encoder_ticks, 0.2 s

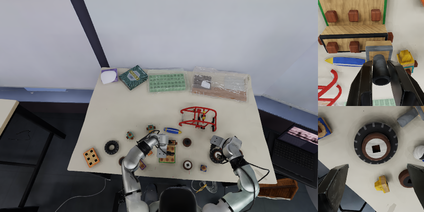R joints -85 -73 78 13 22 54 75, 294 -271 102, 1 1 -100, 83 -56 0, 71. L joints -93 36 -75 29 25 -45 -74, 351 57 93, 27 2 -96, 0 100 2, 18. Camera 71 60 1021, 48 2 -88, 4 -100 0
1085,1220,2937,2201,2294,2658,2898,71,992,2456,1199,2377,2330,1534,1212,18

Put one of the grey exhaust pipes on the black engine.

1085,1220,2937,2201,2294,2658,2898,71,995,2456,1200,2381,2331,1534,1218,3
